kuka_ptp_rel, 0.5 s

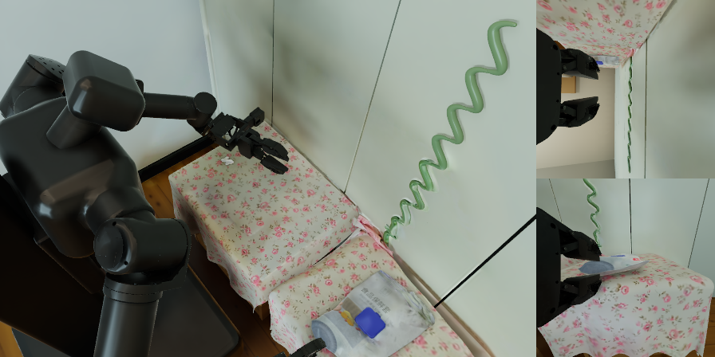R joints 44 -30 -3 -86 -129 -1 32, 236 -476 4, 92 -18 -34, -33 7 -94, 31. L joints -41 27 -55 -59 115 46 -30, 483 -54 199, 25 -97 0, 0 0 100, 41. Camera -26 -575 1174, 37 43 -82, 76 -65 0

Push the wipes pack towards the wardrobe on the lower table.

R: PTP_REL {A1 10.31, A2 1.46, A3 -2.59, A4 -8.28, A5 0.72, A6 -1.24, A7 2.25}
R: GRIP(60.2)
L: GRIP(41.8)
